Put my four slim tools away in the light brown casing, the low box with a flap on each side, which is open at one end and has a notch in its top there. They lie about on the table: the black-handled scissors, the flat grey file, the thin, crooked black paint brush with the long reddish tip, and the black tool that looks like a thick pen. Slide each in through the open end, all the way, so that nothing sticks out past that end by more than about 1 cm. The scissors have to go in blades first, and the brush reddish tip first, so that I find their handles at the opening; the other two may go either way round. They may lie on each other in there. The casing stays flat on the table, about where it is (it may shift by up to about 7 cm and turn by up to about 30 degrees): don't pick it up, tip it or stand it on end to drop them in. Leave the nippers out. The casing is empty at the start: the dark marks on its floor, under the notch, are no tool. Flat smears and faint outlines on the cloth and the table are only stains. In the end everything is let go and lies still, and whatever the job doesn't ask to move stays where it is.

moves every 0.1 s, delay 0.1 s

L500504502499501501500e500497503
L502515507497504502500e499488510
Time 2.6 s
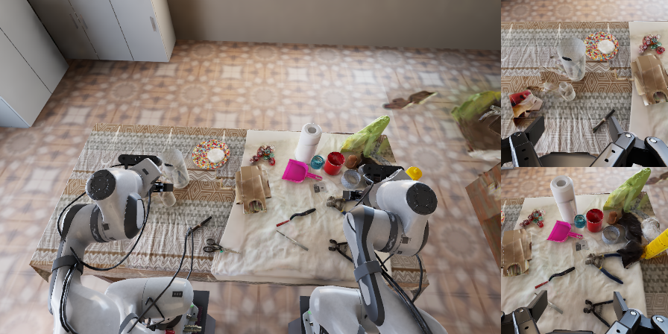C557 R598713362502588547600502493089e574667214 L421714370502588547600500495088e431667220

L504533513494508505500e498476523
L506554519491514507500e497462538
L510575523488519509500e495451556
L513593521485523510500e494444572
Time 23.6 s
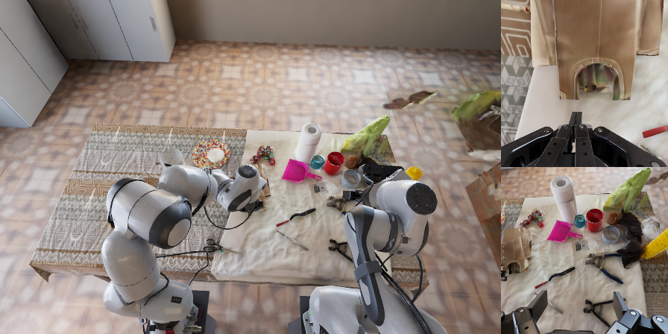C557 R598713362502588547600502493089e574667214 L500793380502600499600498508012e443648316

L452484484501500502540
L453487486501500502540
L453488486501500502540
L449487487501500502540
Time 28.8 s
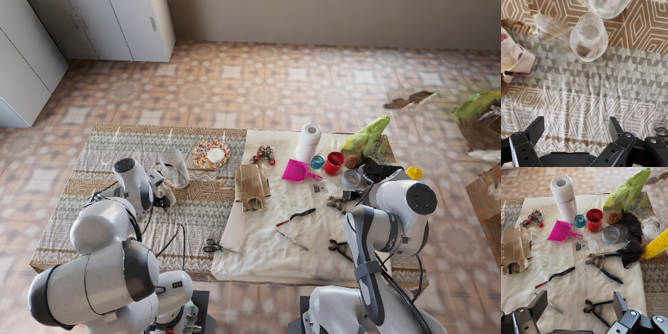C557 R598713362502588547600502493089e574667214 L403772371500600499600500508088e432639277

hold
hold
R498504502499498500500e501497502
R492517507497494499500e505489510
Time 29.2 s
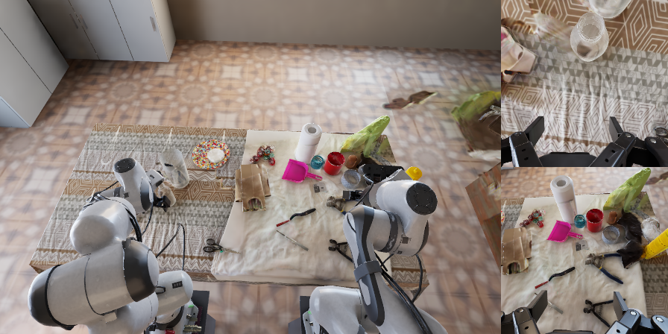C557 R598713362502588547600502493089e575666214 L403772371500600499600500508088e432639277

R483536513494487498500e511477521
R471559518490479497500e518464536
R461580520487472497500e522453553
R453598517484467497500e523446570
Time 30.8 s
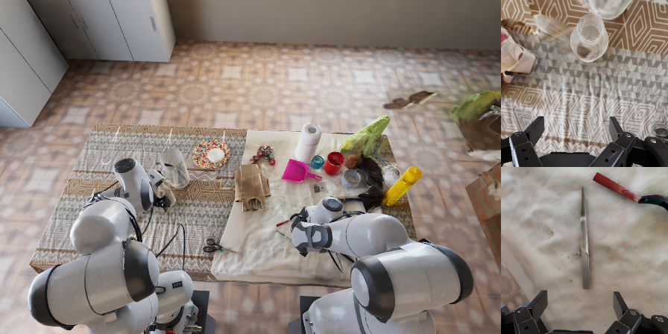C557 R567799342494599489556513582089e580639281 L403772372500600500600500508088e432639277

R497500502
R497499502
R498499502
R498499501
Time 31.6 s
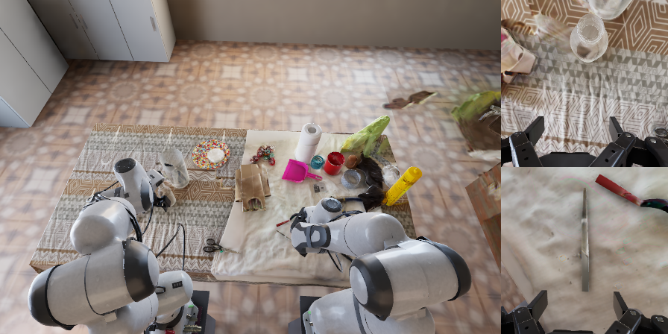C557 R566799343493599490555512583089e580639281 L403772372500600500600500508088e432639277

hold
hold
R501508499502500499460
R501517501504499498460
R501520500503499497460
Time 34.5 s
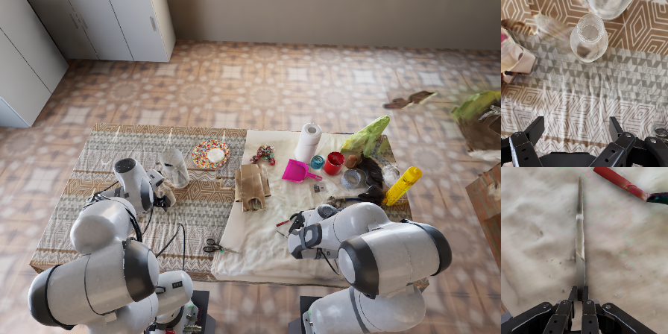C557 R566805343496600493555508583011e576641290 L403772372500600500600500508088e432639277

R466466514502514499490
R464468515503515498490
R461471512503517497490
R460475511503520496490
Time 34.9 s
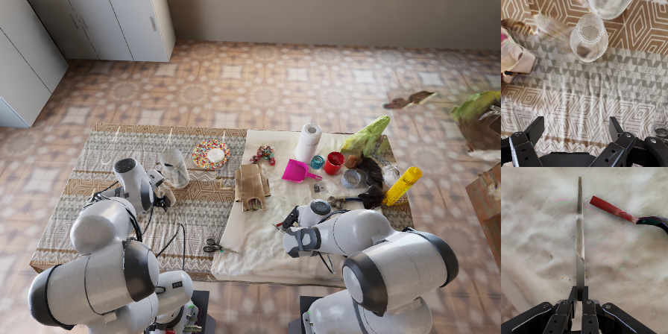C557 R555799347495600496566506575011e576640284 L403772372500600500600500508088e432639277

R467479508502518496490
R465482507502519496490
R463484506501521497490
R471486505501518497490
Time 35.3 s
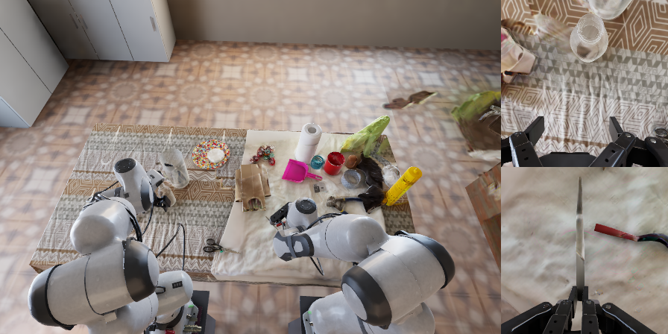C557 R543795348497600499580503561011e574640281 L403772372500600500600500508088e432639277

R467489502500519497490
R464491500500522497490
R471493500499518497490
R467497498499519497490
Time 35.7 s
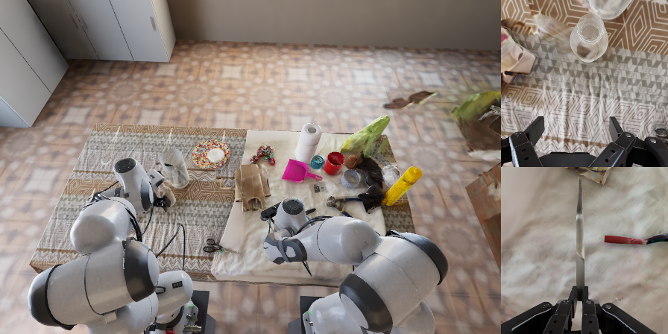C557 R533793348498600501590502544011e572640281 L403772372500600500600500508088e432639277

R466499498499520498490
R471500498499517498490
R472501498499516498490
R475501499499515498490
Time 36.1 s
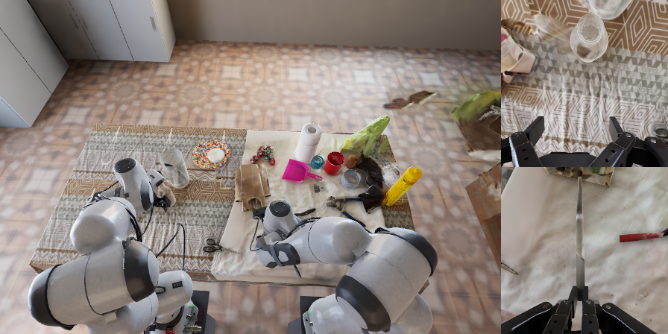C557 R523793346498600501596502528011e569640282 L403772372500600500600500508088e432639277

R477500500499515498490
R479500501499513498490
R484499502500510498490
R487499502500508498490
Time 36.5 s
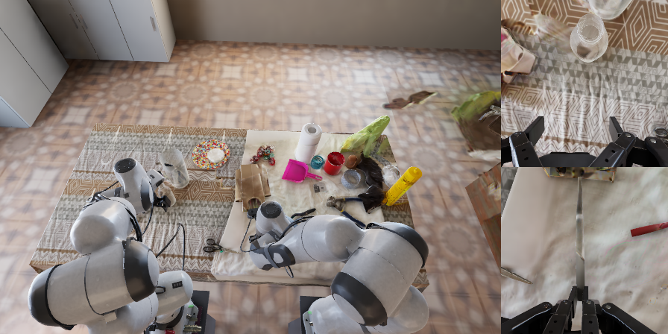C557 R517794345498600500599502516011e567641285 L403772372500600500600500508088e432639277

R489498502500507498490
R490498502500507498490
R490498503500506498490
R490498503500506498490
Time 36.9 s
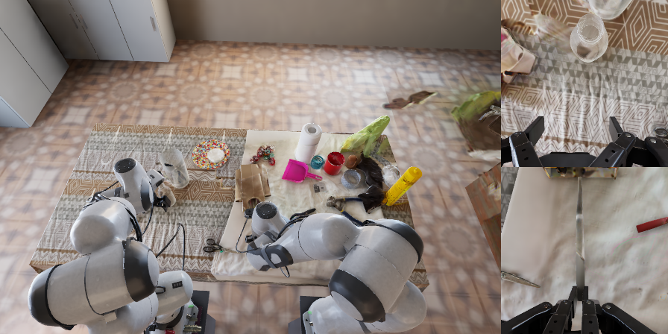C557 R514794344498600500599502510011e566641287 L403772372500600500600500508088e432639277

R490498503500506498490
R493498503500504498490
R496497503500503498490
R499497503500502498490
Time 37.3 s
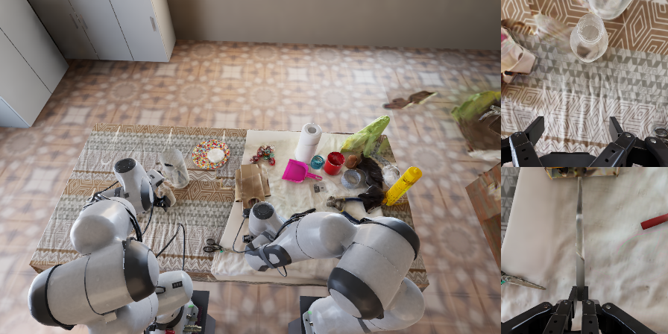C557 R512794344498600500600502506011e566641288 L403772372500600500600500508088e432639277

R500497504500502498490
R500497504
R500496504
R500497503
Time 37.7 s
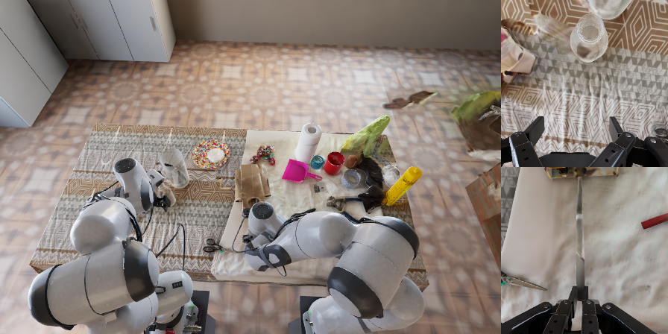C557 R511794344498600500600502505011e566641288 L403772372500600500600500508088e432639277

R501498502
R502499502
R502499501
R502500501
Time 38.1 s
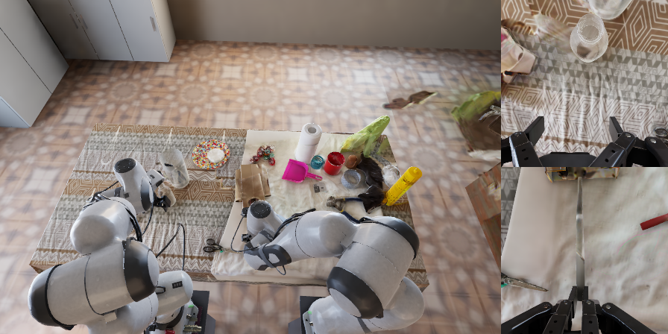C557 R511794345499600500600501505011e566641288 L403772372500600500600500508088e432639277

hold
hold
hold
hold
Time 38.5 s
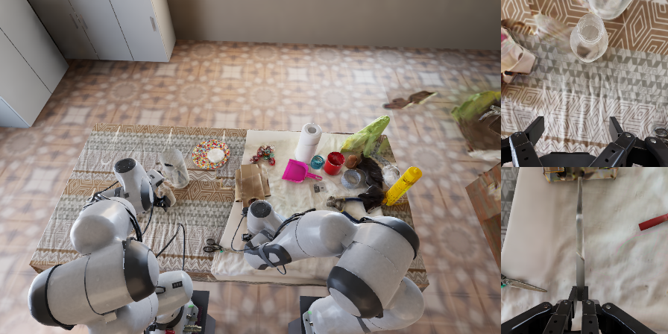C557 R511794345500600500600500505011e566642289 L403772372500600500600500508088e432639277

R502512504501499500490
R503525508501498500490
R502531515
R499534521
R496527527
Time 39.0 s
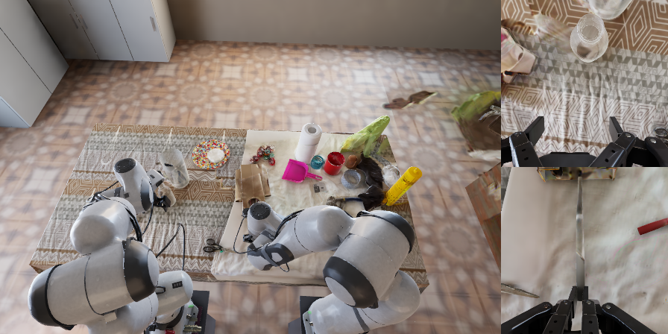C557 R514799347502600501600498507011e565643295 L403772372500600500600500508088e432639277

R493519530
R491511533
R491506534
R492504538
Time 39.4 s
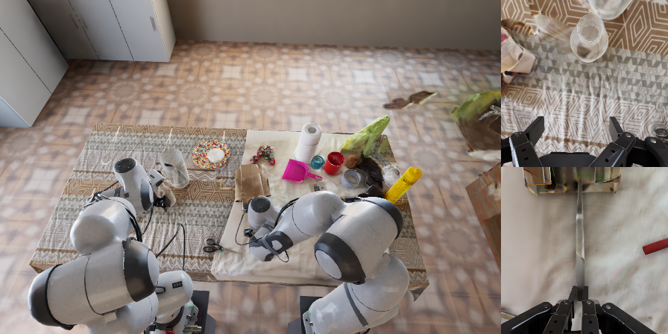C557 R512803356501600500600499506011e563647305 L403772372500600500600500508088e432639277

R494503541
R495504545
R496504549499497500490
R496505543499497500490
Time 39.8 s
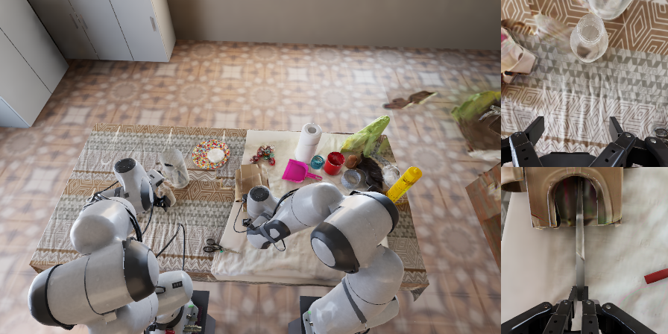C557 R511802368500600501600500504011e563649311 L403772372500600500600500508088e432639277

R496506544499497500490
R495506542499497500490
R496506532499497500490
R496506527499497500490
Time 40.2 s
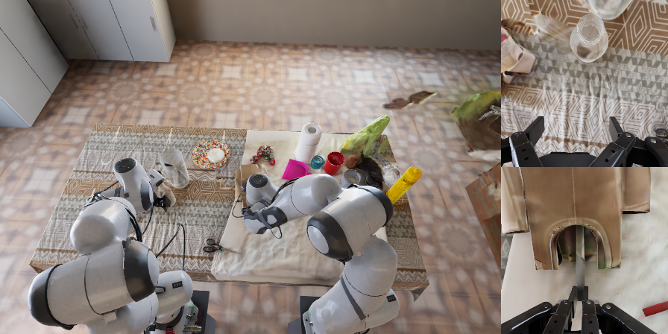C557 R510802381500600501600500504011e563653317 L403772372500600500600500508088e432639277

R497506523499497500490
R497505523499497500490
R498504523499497500490
R498504518500497500490
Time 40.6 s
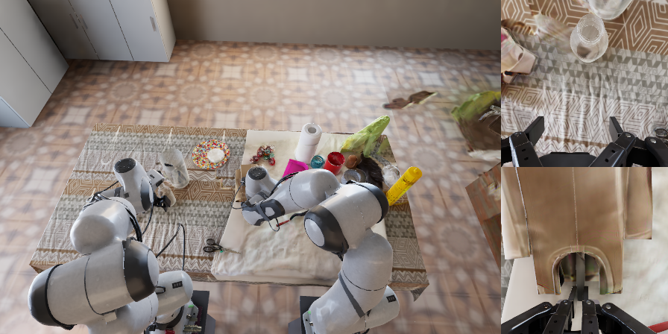C557 R509803387500600500600500504011e562655321 L403772372500600500600500508088e432639277

R499504515
R499505512500497499490
R499504511499497499490
R499504510499497499490
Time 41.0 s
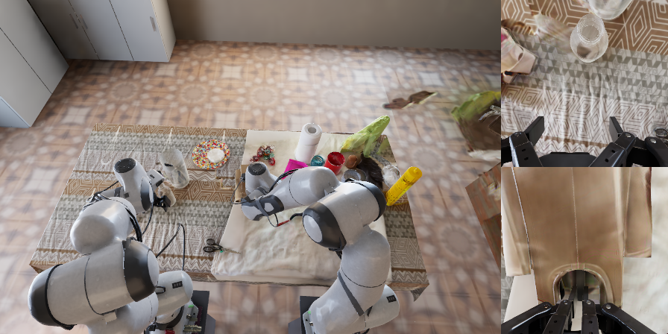C557 R509803391500600500600500504011e562657323 L403772372500600500600500508088e432639277

R499505507500497500490
R499506504
R500508501500497500490
R499508501500497500490
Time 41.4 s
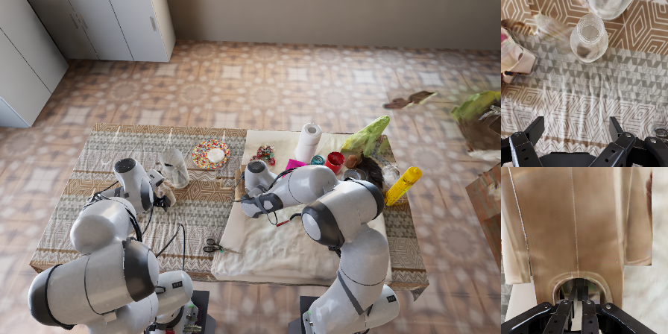C557 R509804393500600500600500504011e562658324 L403772372500600500600500508088e432639277

R499508502500497500490
R499508502500497500490
R499506502501497500490
R499505502501497500490
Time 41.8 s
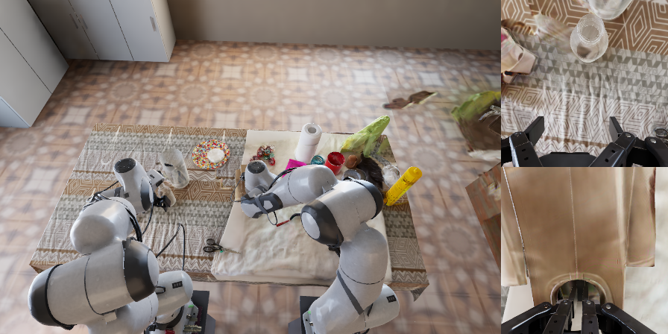C557 R509805393500600499600500504011e561659325 L403772372500600500600500508088e432639277

R499505501501497500514
R498505501501497500506
R498505501501497500506
R498504501
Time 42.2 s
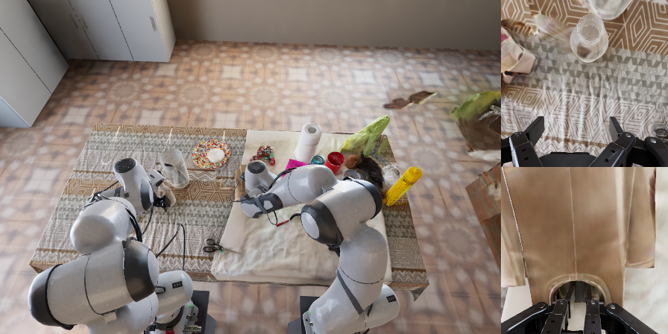C557 R509806393501600499600499506017e561659325 L403772372500600500600500508088e432639277

R498503501
R499503500
R499503500
R499503500
